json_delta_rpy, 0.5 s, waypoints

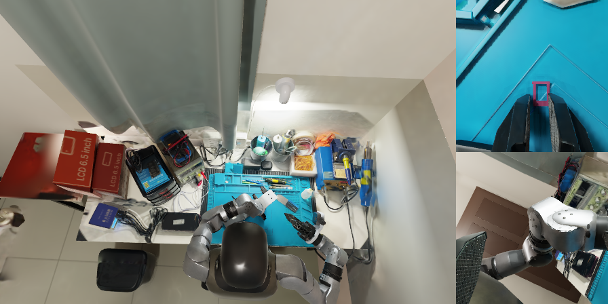R 168 -176 197, 52 82 25, 42 1 -91, 81. L 253 -107 12, 29 -35 -89, -77 -64 1, 11. Camera 3 40 1096, 43 2 -90, 5 -100 0

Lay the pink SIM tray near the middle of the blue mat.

{"right": {"position": {"x": -0.1, "y": -0.1, "z": -0.1}, "rotation": {"roll": 0.1, "pitch": -0.1, "yaw": 0.0}, "grip": 1.00}, "left": {"position": {"x": 1.8, "y": -0.3, "z": 2.0}, "rotation": {"roll": -0.1, "pitch": -0.4, "yaw": 0.2}, "grip": 0.00}}
